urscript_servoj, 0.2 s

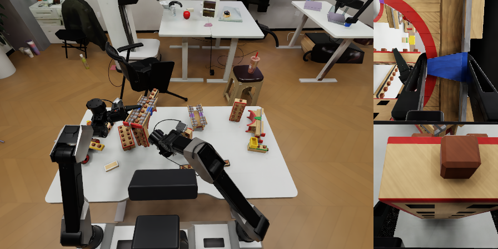R joints 49 141 -115 54 -58 76, 408 -82 95, 73 -48 -49, -55 -83 0, 83. L joints -2 132 -79 -55 -72 -92, 486 143 211, 31 -95 0, 1 1 100, 38. Camera -86 -54 804, 62 -4 -78, -4 -100 1
servoj([0.8602, 2.4573, -2.0123, 0.9398, -1.0122, 1.3285]) # right
rq_move(31) # right
servoj([-0.0309, 2.3034, -1.3733, -0.9679, -1.2517, -1.6139]) # left
rq_move(151) # left

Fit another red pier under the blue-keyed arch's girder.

servoj([0.9109, 2.4798, -2.1298, 1.1033, -1.0194, 1.4133]) # right
rq_move(30) # right
rq_move(255) # left
